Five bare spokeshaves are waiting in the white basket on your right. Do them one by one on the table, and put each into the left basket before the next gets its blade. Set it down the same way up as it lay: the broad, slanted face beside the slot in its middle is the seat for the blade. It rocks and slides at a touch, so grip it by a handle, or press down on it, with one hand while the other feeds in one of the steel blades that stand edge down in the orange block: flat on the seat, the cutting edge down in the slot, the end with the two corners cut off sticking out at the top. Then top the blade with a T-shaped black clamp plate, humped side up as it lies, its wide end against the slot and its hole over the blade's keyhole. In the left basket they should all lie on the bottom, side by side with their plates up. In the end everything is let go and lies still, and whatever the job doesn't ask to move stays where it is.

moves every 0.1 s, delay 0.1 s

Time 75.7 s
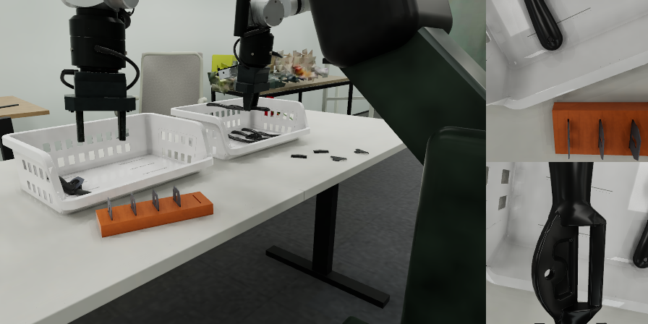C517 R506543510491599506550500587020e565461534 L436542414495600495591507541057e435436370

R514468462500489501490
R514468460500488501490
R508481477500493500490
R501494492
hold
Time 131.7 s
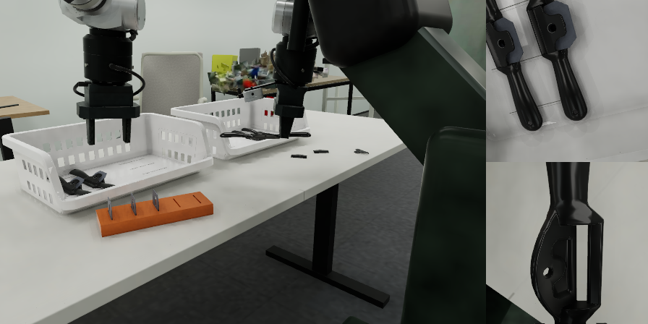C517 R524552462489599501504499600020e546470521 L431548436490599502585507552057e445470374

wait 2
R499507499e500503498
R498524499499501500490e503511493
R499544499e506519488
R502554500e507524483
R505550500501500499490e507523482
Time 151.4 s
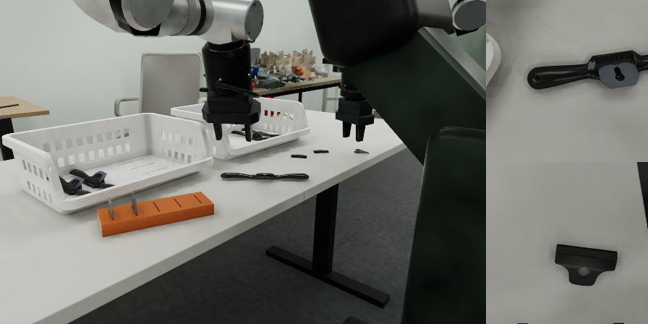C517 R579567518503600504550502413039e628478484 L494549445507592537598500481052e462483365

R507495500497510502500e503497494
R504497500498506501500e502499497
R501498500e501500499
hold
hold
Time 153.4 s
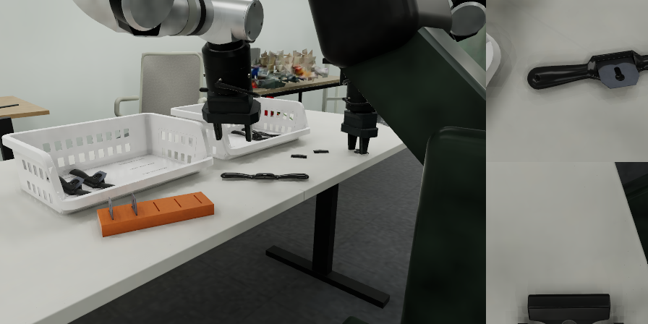C517 R583577518500600500540500408039e626481481 L494549445507592537598500481052e462483365

R499502500
hold
R499501500
R499502500
R499502500
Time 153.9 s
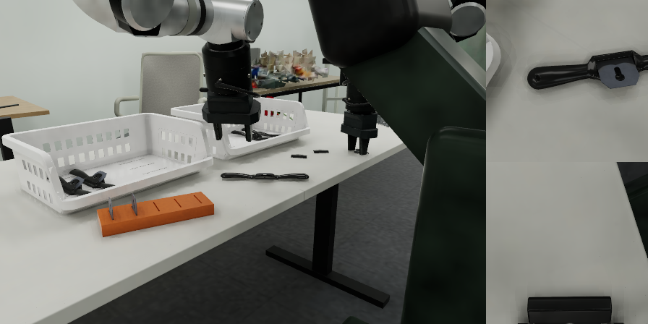C517 R583577518500600500540500408039e626481481 L494549445507592537598500481052e462483365

hold
R500500500
hold
R500499500
R500498500
hold
R500499500500500500495
R499500500500501500495
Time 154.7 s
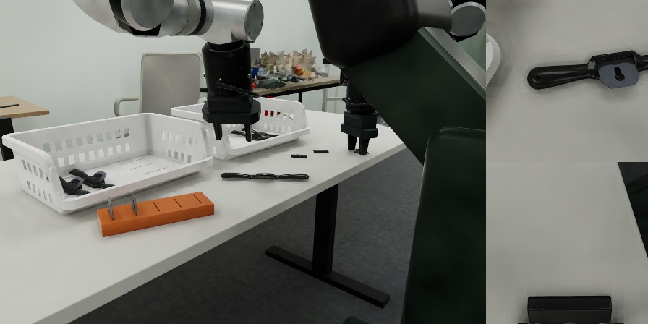C517 R583577517500600500540500409038e626481481 L494549445507592537598500481052e462483365

R499500500500501500492
R499500500500500500492
R500500501500500500492
R500500501500500500492
R499500501500500500492
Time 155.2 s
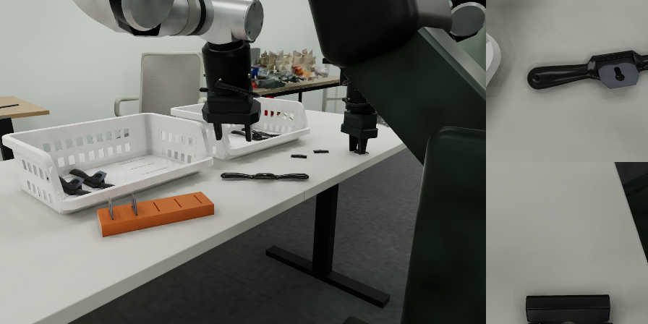C517 R583577517500600500540500408024e626481481 L494549445507592537598500481052e462483365

R499500500500500500492
R500500500500500500492
R500500500500500500495
R500500500500500500495
R500487500500500500506
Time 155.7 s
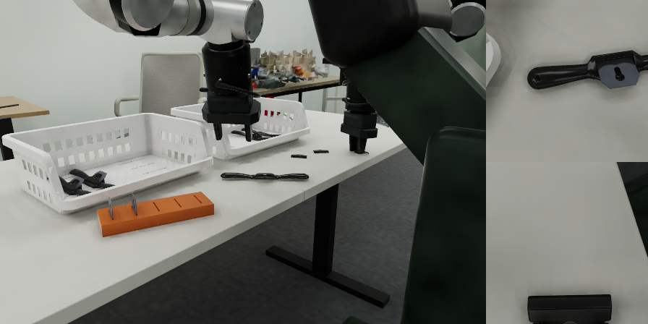C517 R583577517500600500540500408022e626481482 L494549445507592537598500481052e462483365

R500475500
R491469494495494502500
R482469485490488504500
R474469482490485506500
R471469480490485506500
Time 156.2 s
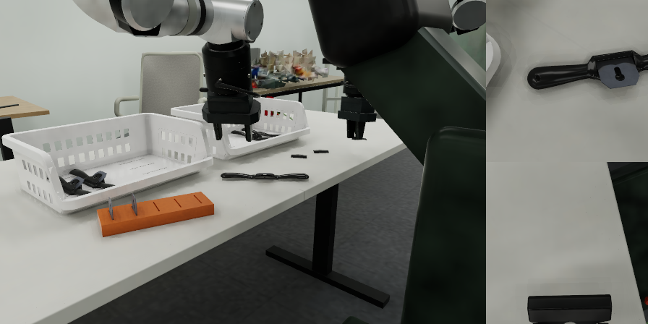C517 R578564512497599490549493413022e629477485 L494549445507592537598500481052e462483365

R468469477489486506500
R466469475489486507500
R479482486494491504500
R493494497499497501500
hold
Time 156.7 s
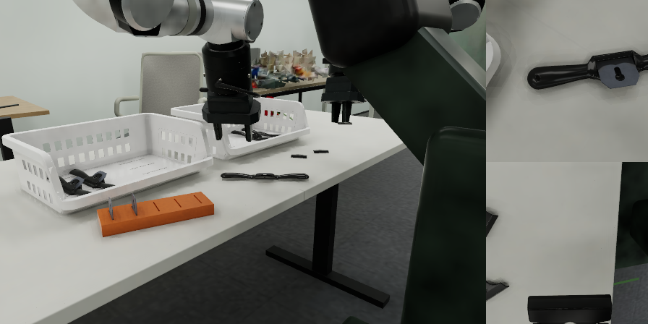C517 R565552503492596473566486426022e627477492 L494549445507592537598500481052e462483365

hold
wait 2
R494504497499498501500e496504501
R478514488495494504500e484516501
R455525473491489508500e466531501
R432530458487483512500e448540501
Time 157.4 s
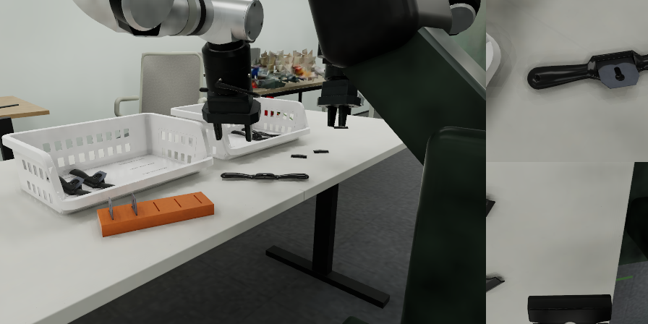C517 R558557498490594467573484433022e618482493 L494549445507592537598500481052e462483365

R417528445486477514500e433542503
R411521436487471515500e423536503
R416512433490468514500e420527502
R428504439494469513500e425516500
R446500452497474510500e439508498
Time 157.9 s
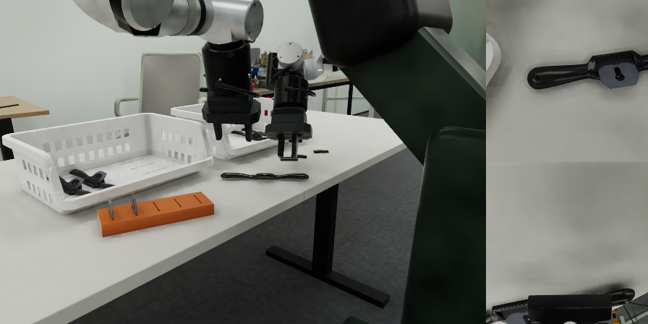C517 R520567467494583444598494480022e589497493 L494549445507592537598500481052e462483365

R468499471499483506500e461503498
R486499489500493503500e483500499
R496499498
hold
hold
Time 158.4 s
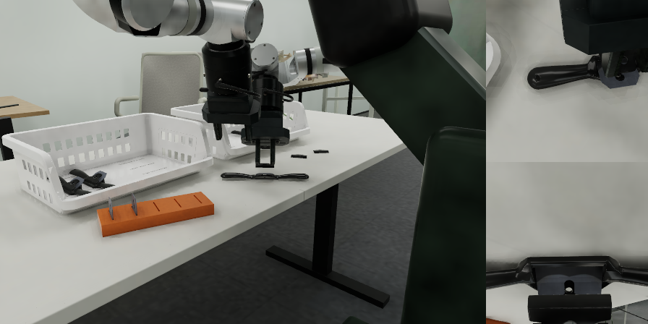C517 R513567460498582443600499495022e576499493 L494549445507592537598500481052e462483365

hold
R499505498e498501498
R499513493e497502494
R500515491500501500500e497502493
R500508494e499501496
R501503498
hold
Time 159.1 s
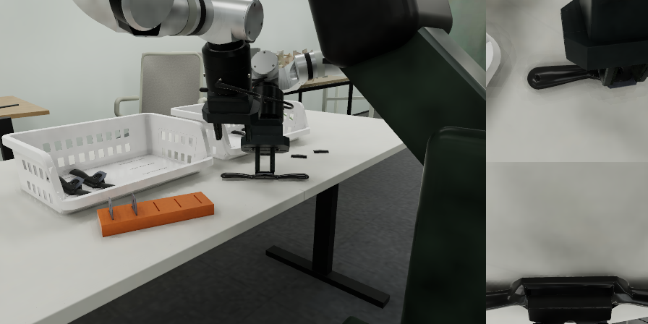C517 R512571458497582443600500494022e575499491 L494549445507592537598500481052e462483365

hold
hold
R500500500500500500516
R500500500500500500516
R500499500500500500511
hold
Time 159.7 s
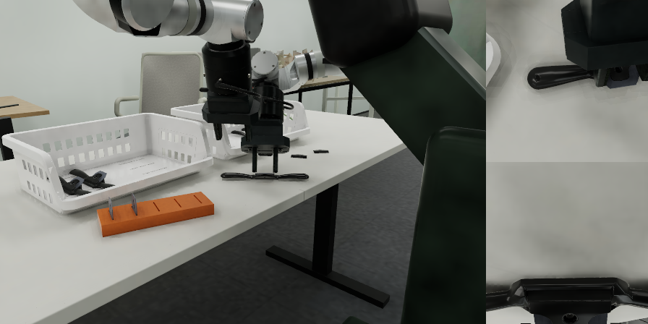C517 R512571458497582443600500494036e575499492 L494549445507592537598500481052e462483365

R500495503
R501491507e502496513
R501482508e505495516
R501477509
R501472517504494503500
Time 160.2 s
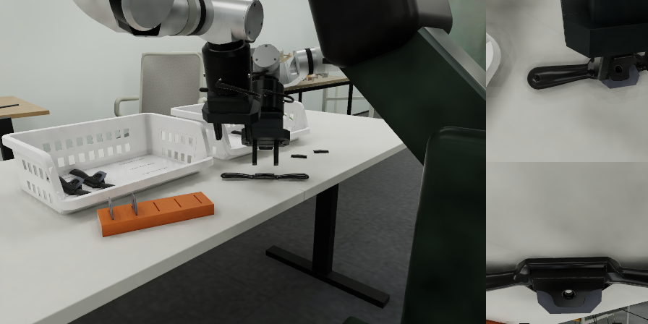C517 R513565460497582443600499494037e577497497 L494549445507592537598500481052e462483365

R501470526508488506500
R500469535510486508500
R501469538511485508500
R502470542511486508500
R501469543511486508500
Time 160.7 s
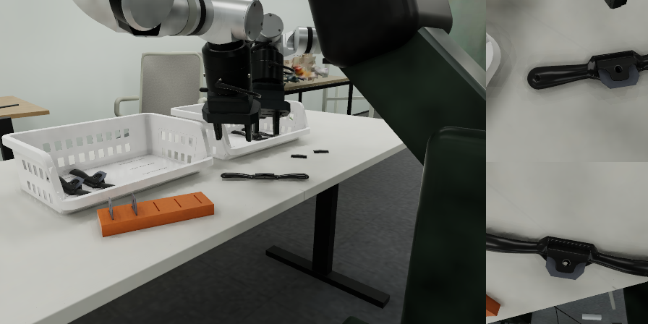C517 R514551474499589455598510516037e579493506 L494549445507592537598500481052e462483365

R502469545511486508500
R501468545511485508500e504471536
R501481529507492504500e502479525
R500494513503498501500
hold
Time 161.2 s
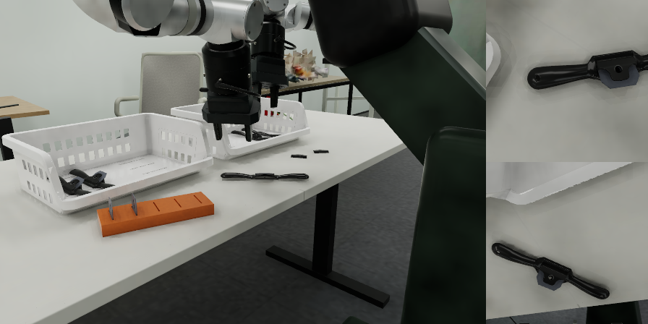C517 R514539491496595468591516538037e580483519 L494549445507592537598500481052e462483365

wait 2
R499503503501498501500e500498503
R497512513503495502500e497492508
R496523529506491503500e495485515
R497531548510488503500e493478521
R501534567514486503500e492472524
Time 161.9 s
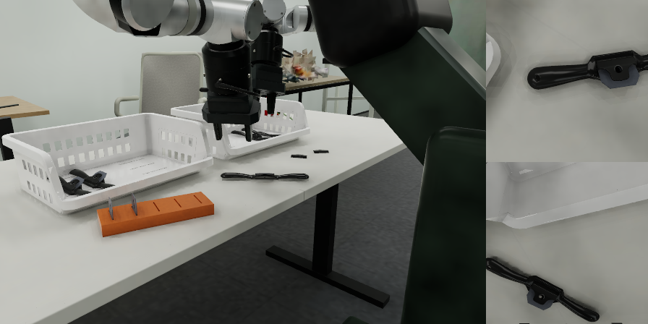C517 R513546499496596473586518548037e579479523 L494549445507592537598500481052e462483365

R505531584518486503500e493469524
R509524595520488503500e496468522
R512513595519489503500e498471518
R513504581516492502500e499476513
R509499553511496501500e500485508
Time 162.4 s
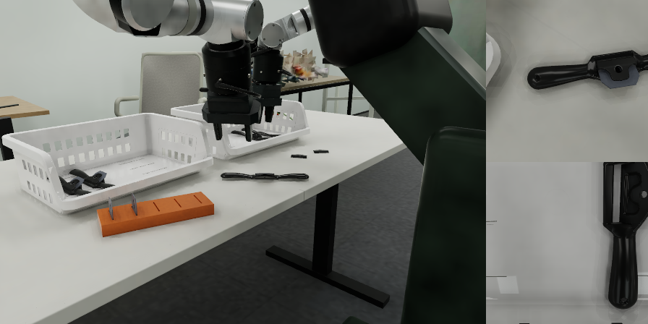C517 R517559544492600503570503571037e577466533 L494549445507592537598500481052e462483365

R504498522505498500500e499493503
R500499505
hold
hold
hold
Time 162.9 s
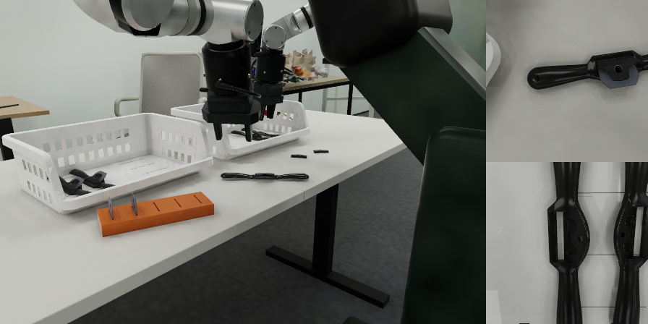C517 R518558549492599508569500572037e577462535 L494549445507592537598500481052e462483365

hold
L500501500499501500500e499500502
L502504502499505500500e498502506
L505508504498510501500e498504511
L508512506497515502500e497506517
L509515509497519503500e496507523
L510518510497523504500e496507527
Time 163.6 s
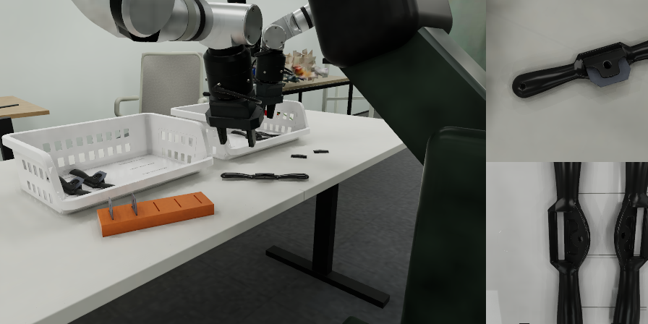C517 R518558549492599508569500573037e577462535 L496553446511594533593501464052e461484370

L510519511497526504500e496507531
L510519512496528504500e496506534
L509518514496529505500e496504537
L507517514497530505500e496502539
L505516514497531505500e497499539
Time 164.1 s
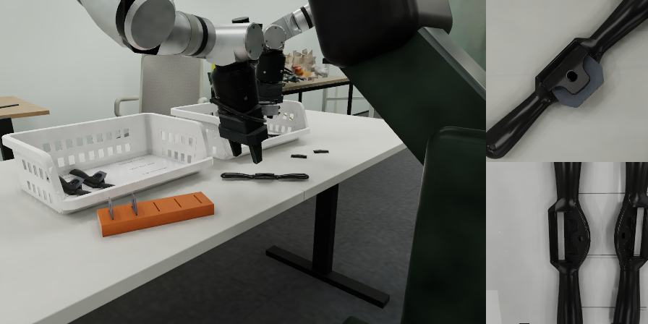C517 R518558549492599508569500573037e577462535 L501562452517597519564504424052e459487386

L502514514497530505500e498498538
L500511514497529505500e499496537
L497510513497526505500e500494535
L496508512497524504500e500494531
L495506511498521504500e501494527
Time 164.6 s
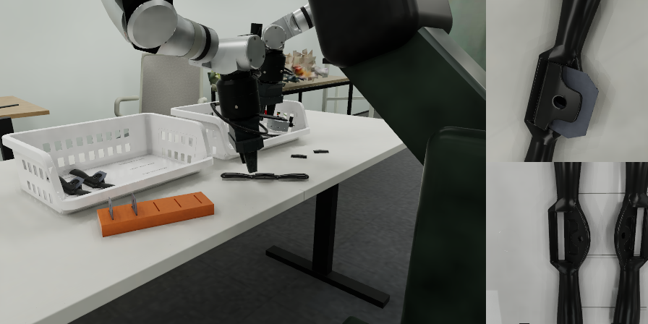C517 R518558549492599508569500573037e577462535 L502569458515599505517502401052e459486404

L495504510498516504500e501494522
L496503507498512503500e501495516
L497501504499507501500e501497509
Le500498503
hold
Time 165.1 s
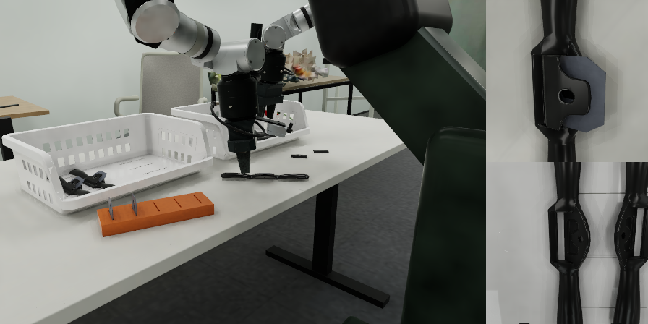C517 R518558549492599508569500573037e577462535 L500570462511599499494500400052e459484413

hold
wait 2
L499502500
L500504500
L500505500
L501504500e497494509
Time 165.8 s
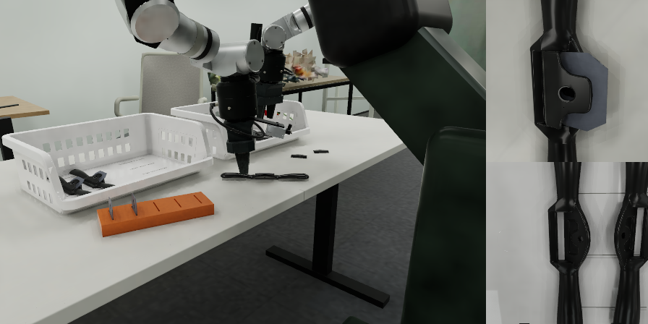C517 R518558549492599508569500573037e577462535 L500572462511599499494500400052e459483414

L501504500e496492511
L499504501
L499503500
L501502500
L501503501e499496507
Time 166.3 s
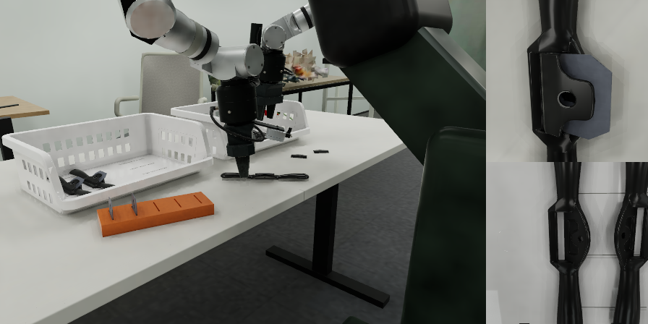C517 R518558549492599508569500573037e577462535 L500573462511599499494500400052e458482416

L501504500e499495509
L500504501
L500504501
L501504501
L501503500
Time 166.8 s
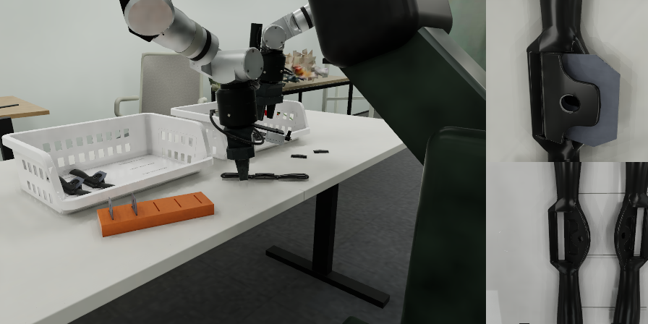C517 R518558549492599508569500573037e577462535 L499575462511599499494500400052e458481418

L502503499e499496507
L502504499500499500500e499495508
L500503501
L500502501
L501501501
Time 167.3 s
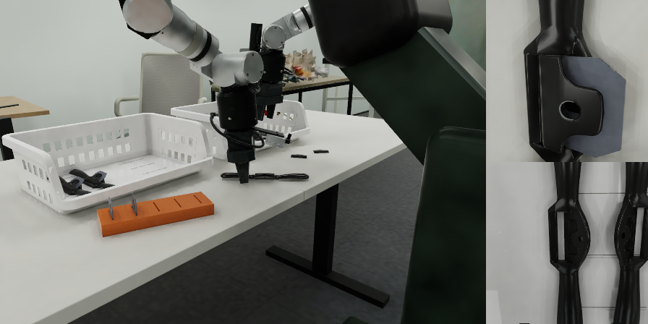C517 R518558549492599508569500573037e577462535 L500577462511599499495500400052e459480420

L501501500
L502502500
L501502500e500496506
L502502499e499495507
L500501500
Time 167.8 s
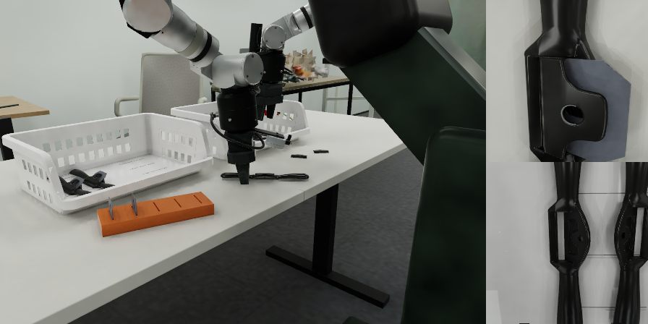C517 R518558549492599508569500573037e577462535 L500578462511599499496500400052e459479421

L500500500
hold
L500499500
hold
L500499500500500500460
L501499499500500500460
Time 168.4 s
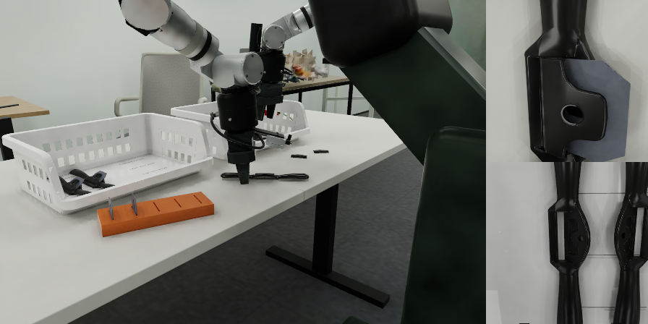C517 R518558549492599508569500573037e577462535 L500577462511599499495500400046e458478422

L501499499500500500461
L500500500500500500480
L500500500500500500480
L500500500500500500480
L500496500
L500492500
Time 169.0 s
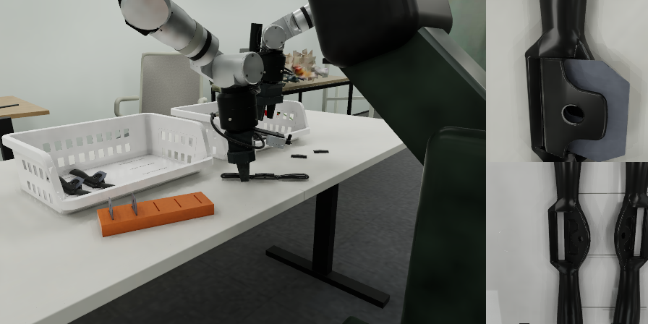C517 R518558549492599508569500573037e577462535 L500577462511599499495500400021e458478422

L501482501
L501475502
L495467502501492500490
L488463501501484500490
L483460500501482500490
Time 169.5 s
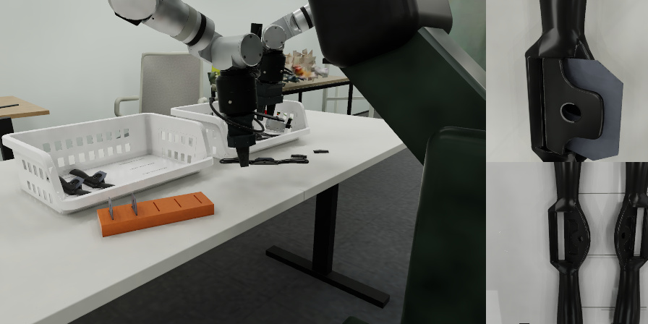C517 R518558549492599508569500573037e577462535 L498564461511599500507499400021e452472420

L482460500500481500490
L480460500501481500490
L479460500501481500490
L478461498501481500490
L477460499501481500490
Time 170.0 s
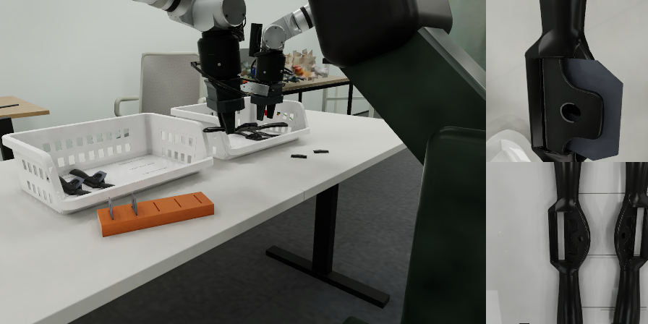C517 R518558549492599508569500573037e577462535 L489546460510599503537499407021e443464413

L486476500501490500490
L495491503
hold
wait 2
L500499503501498500490e500501499
L496499507501492500490e501505497
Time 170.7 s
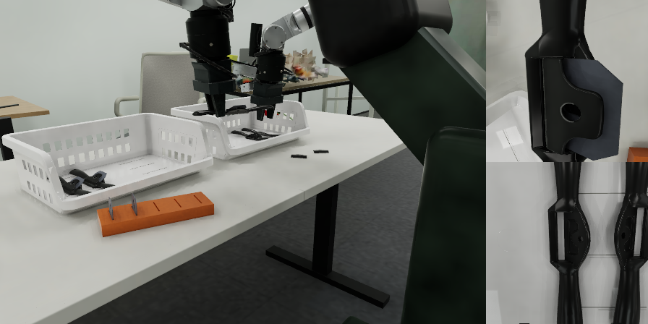C517 R518558549492599508569500573037e577462535 L484538460509599505550500413021e439460408

L491500512502483499490e503510493
L485501516503474498490e504515488
L479501516503468498490e506518485
L472502514502462498490e507520482
L465504510502457497490e509521479
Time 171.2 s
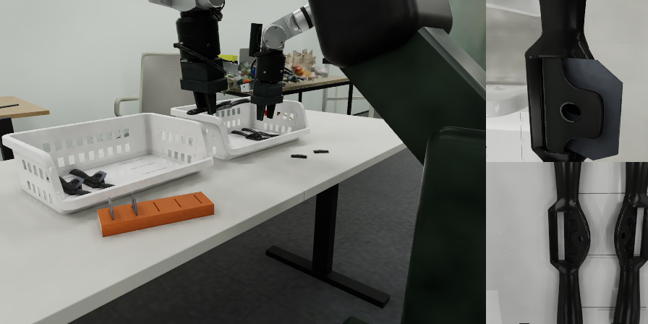C517 R518558549492599508569500573037e577462535 L476538466507599513580502441021e441465404

L458507504501454497490e510521476
L453510494500452497490e511521475
L451512485499451497490e512519474
L452514476498452498490e513517474
L455514470497456498490e513515476
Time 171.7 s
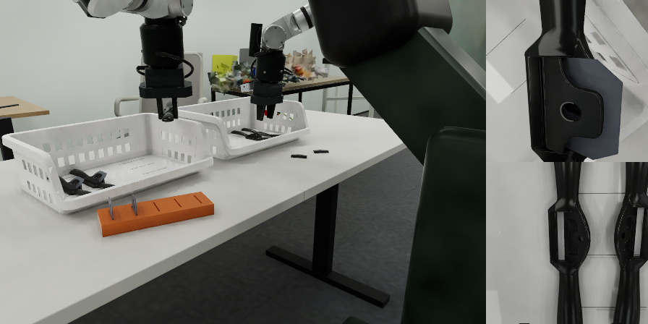C517 R518558549492599508569500573037e577462535 L451543463497599516595498530021e446475391

L461514466496461498490e512512478
L467512467496467499490e510509481
L477510473497475500490e508507485
L487506483499485500490e505504491
L495503493500494500490e502502496
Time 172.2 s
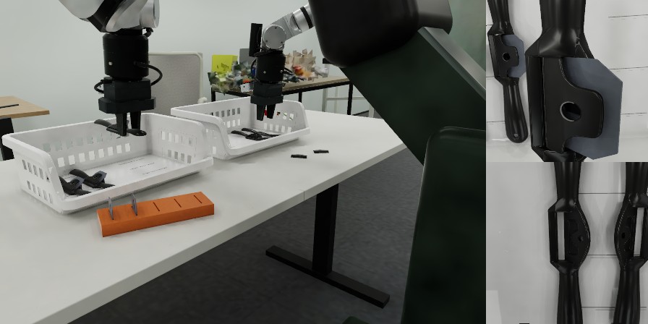C517 R518558549492599508569500573037e577462535 L437548450492599508569500573021e451479383

L498501498
hold
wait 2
L497509502e502502504
L493530506e506508512
L493546508e510513519
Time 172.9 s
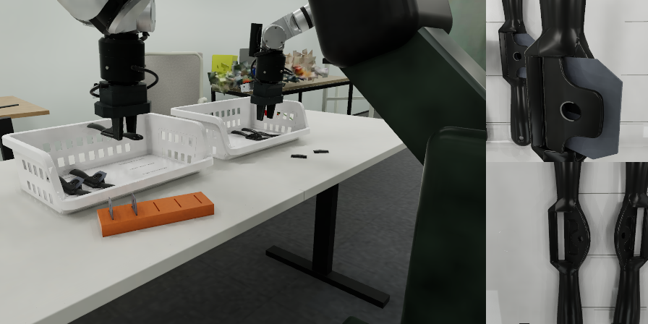C517 R518558549492599508569500573037e577462535 L435551450491599508567500574021e452480383

L497540505e509511517
L500518502e504505509
L501504502
L501500502
hold
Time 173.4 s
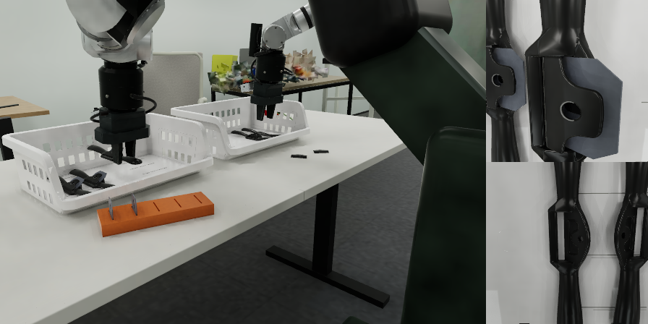C517 R518558549492599508569500573037e577462535 L433563451492599508567500574021e455484388

hold
L500506502e501502504
L499521503e505505510
L500533502e509508515
L502529500e508507513
L502513500e504503507
L500502501
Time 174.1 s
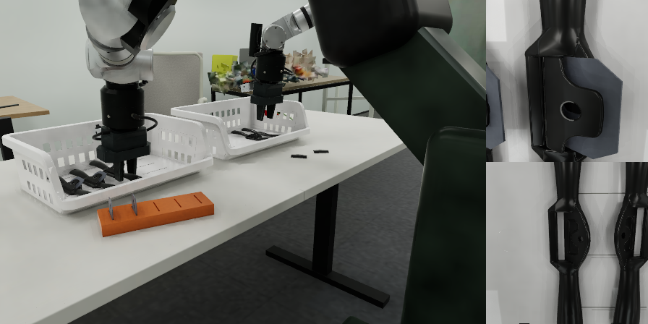C517 R518558549492599508569500573037e577462535 L433574452492599508567500574021e457486392

hold
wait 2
L501502501
L501503500
L500504500
L500505500
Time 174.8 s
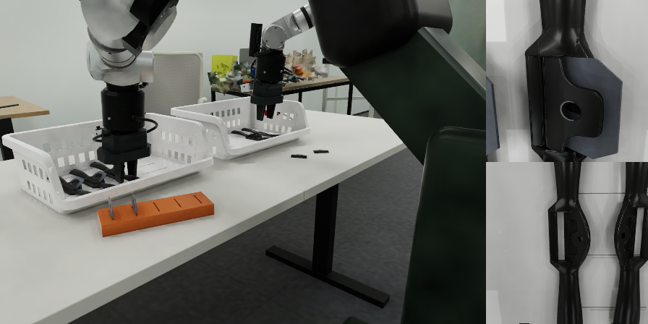C517 R518558549492599508569500573037e577462535 L433574452492599508567500574021e457486392

L501503500
hold
hold
hold
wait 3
L500500500499500500526
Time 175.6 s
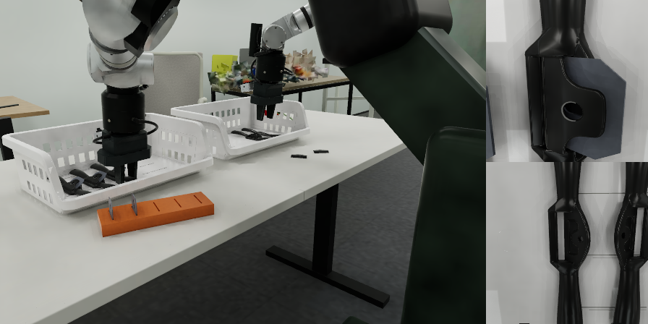C517 R518558549492599508569500573037e577462535 L433575452492599508567500574021e458487393

L500500500499500500526
L500499501500500500521
hold
L500486499
L500472498
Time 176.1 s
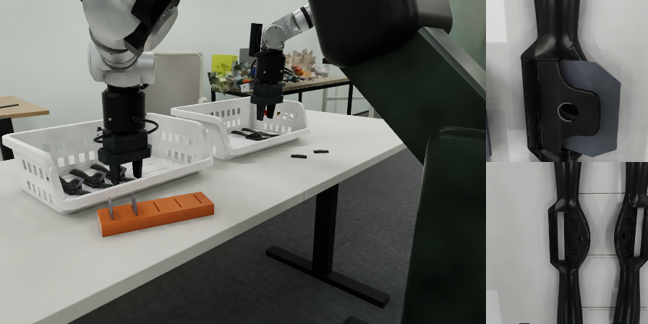C517 R518558549492599508569500573037e577462535 L433574453492599508568500574045e457486392

L502464495
L507464491
L517467481498508501500
L525469475497515503500
L517484481497510502500
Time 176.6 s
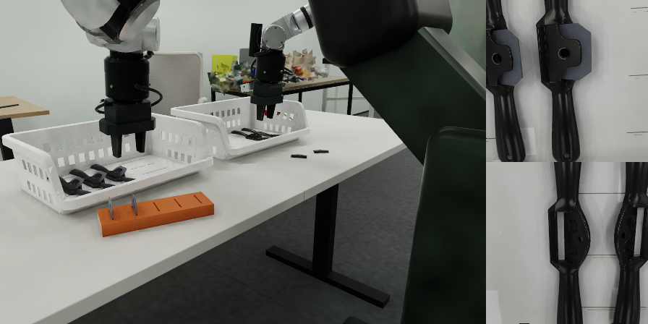C517 R518558549492599508569500573037e577462535 L438557448491599507573502568045e454482384

L506496492499503501500
L500500498
L500501498
L500501498
L500501498
